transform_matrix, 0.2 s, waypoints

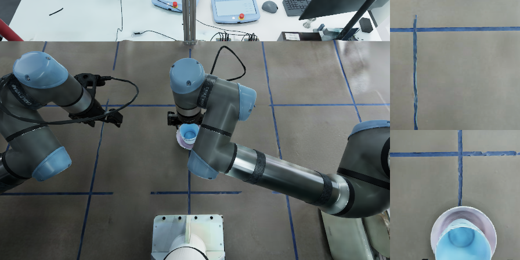R 432 -7 149, 0 0 -100, -2 -100 0, 88. L 434 291 173, 1 0 -100, -2 -100 0, 88. Camera 184 -22 786, 35 -1 -94, -1 -100 0
right matrix: 1.000 -0.016 -0.001 0.432 -0.016 -1.000 0.001 -0.007 -0.001 -0.001 -1.000 0.149; gripper: 0.088
left matrix: 1.000 -0.017 0.005 0.434 -0.017 -1.000 -0.001 0.291 0.005 0.001 -1.000 0.173; gripper: 0.088

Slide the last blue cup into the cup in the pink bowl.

right matrix: 1.000 -0.015 0.001 0.432 -0.015 -1.000 0.002 -0.009 0.001 -0.002 -1.000 0.150
left matrix: 1.000 -0.017 0.005 0.434 -0.017 -1.000 0.000 0.291 0.005 0.000 -1.000 0.173
